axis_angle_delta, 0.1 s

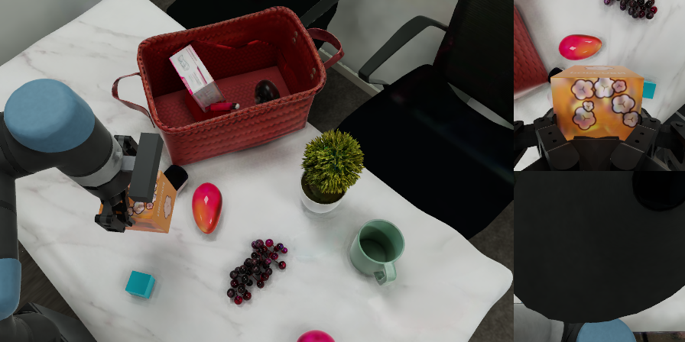R 328 -35 232, 11 2 -99, -82 -57 -10, 75. Camera 241 -376 896, 34 29 -89, 64 -76 0

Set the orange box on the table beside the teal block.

position: -1.5 -0.4 -8.3; rotation: -0.06 -0.52 -0.85 1.4; gripper: 3.4
